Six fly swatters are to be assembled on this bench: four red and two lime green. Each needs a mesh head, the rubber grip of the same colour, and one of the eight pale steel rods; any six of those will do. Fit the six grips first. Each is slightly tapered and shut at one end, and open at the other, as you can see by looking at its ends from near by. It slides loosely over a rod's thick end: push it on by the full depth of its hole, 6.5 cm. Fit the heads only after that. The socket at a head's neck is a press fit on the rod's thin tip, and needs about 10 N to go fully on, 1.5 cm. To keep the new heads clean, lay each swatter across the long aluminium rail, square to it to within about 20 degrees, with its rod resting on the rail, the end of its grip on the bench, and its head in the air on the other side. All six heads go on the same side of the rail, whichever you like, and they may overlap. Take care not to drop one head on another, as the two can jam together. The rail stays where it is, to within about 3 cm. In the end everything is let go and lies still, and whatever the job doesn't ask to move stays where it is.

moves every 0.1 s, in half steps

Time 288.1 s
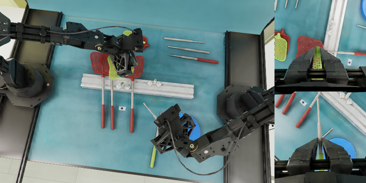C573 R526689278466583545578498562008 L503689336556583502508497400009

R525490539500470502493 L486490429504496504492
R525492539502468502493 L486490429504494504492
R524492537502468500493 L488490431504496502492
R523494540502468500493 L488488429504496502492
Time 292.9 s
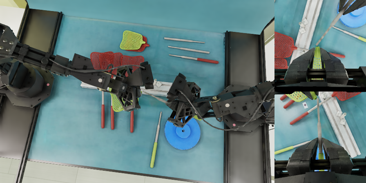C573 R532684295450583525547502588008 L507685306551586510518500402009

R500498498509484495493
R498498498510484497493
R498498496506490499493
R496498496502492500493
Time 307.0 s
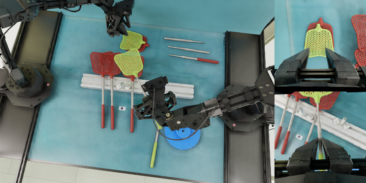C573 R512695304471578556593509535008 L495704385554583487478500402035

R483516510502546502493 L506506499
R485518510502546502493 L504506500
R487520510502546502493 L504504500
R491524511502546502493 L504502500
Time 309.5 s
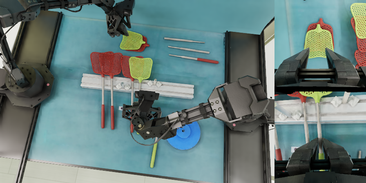C573 R507718304494576564599513494008 L496705385554583487478499402035

R511502507
R509500505
R507500505
R507500505
R504500504
R505500506
R505500506500502498518
R504500504500502498518
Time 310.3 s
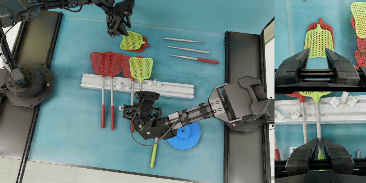C573 R508718305496576565599511493017 L496705385554583487478499402035

R502498504500502500513
R494496501
R494496499
R494494499
R494488499
R494480499498498504500
R494466497499498508500
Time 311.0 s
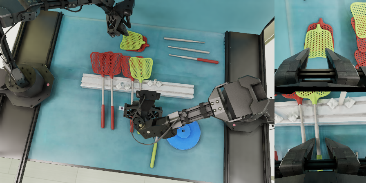C573 R508717305496576565599512492025 L496705385554583487478499402035

R494454499497498510500
R499420494497500506494
R503388492496502502494
R516384462494506499500
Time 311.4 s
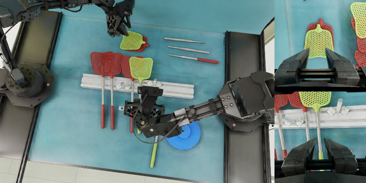C573 R509705305496577564599512491019 L496705385554583487478499402035

R524394431492506499500
R530430412492504499500
R531458404492502499500
R530476410492502499500
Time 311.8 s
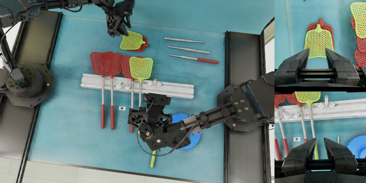C573 R515695292501579561599509487019 L496705385554583487478499402035

R519482441494502501500
R519490441492502501500
R523500433492504501500
R527504420492504501500
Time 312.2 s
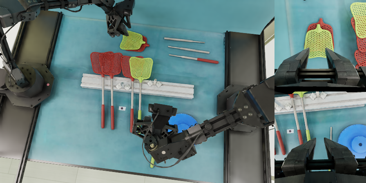C573 R520695282504581559599507484019 L496705385554583487478499402035

R517502438
R514526450496502498500
R513552458494504497500
R513562456494504497500
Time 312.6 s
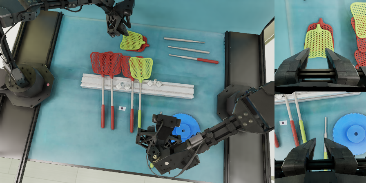C573 R523700274505583556598506482019 L496705385554583487478499402035

R512548464
R512546479
R507546489498502498500
R505546493
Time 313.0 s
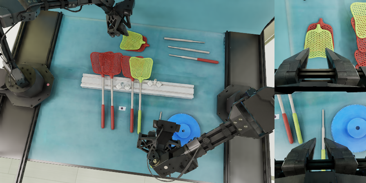C573 R524707271506583555598505481019 L496705385554583487478499402035

R503540494
R504534496498502496500
R506530495
R506526497
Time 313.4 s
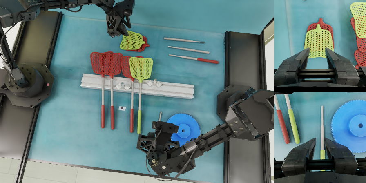C573 R524712271507584554598504481019 L496705385554583487478499402035

R506524497
R504522498
R504522498
R504518498
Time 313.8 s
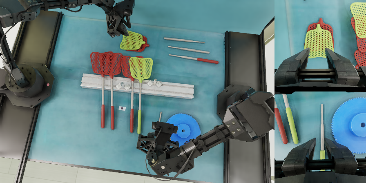C573 R524715271507584554598504481019 L496705385554583487478499402035

R504512498
R506508497
R506508497
R504506498
R502504498
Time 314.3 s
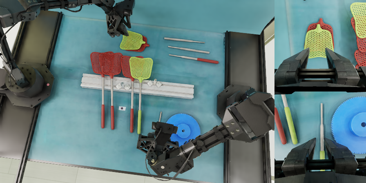C573 R524716271508584554598503481019 L496705385554583487478499402035

R502504498
hold
hold
hold
R502504500 L520508496500500498485
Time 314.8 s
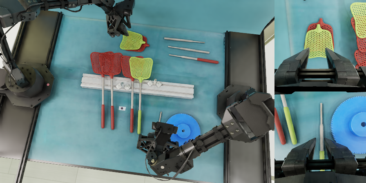C573 R524716270508584554598503480019 L496705385554583487478499402032

R502508498500502498500 L537516492500500496485
R504512498502502496500 L553522488499500494491
R502514498 L559520485501500494500
R500512496502502498500 L559520487501498492500
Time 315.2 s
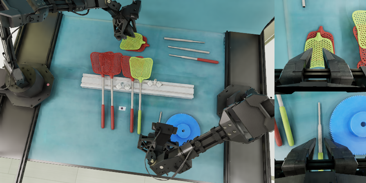C573 R525719271511583555598501479019 L504709383557581487478499402020

R495510494 L559520487501498492500
R495510494500500498500 L555520490501498492500
R495510494 L547524491501500494500
R493504495 L534516494
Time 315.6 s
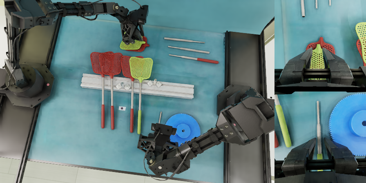C573 R526721271513583555598499478019 L512714381560579487479500402020

R493504495500498500500 L520518496
R491506495 L512520499
R491504495500498500500 L508522501500498500500
R493502495 L506518499
